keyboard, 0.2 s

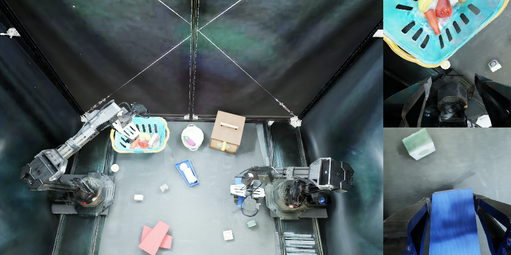R 263 1205 181, -5 88 -46, -99 0 11, 53. L -271 999 431, -2 100 -4, 74 -1 -67, 62. Camera 1252, 1 90 43, 100 -2 0

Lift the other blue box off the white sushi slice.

R> f11 w1 x11 L> x1
